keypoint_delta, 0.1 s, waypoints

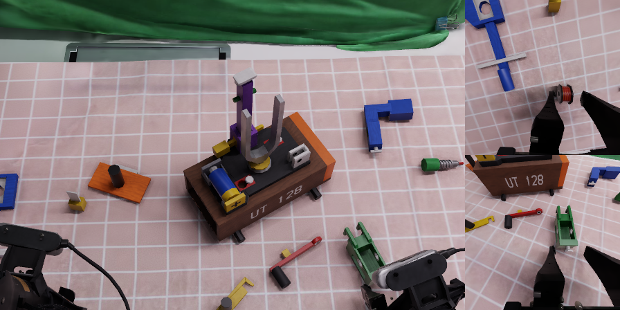R 215 830 261, -26 72 64, 92 0 39, 58. L -251 809 230, 5 97 25, 98 0 -21, 47. Camera 861, 0 87 49, 100 0 0

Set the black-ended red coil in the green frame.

R497502510490495502498497507 L502510503506499498497499502
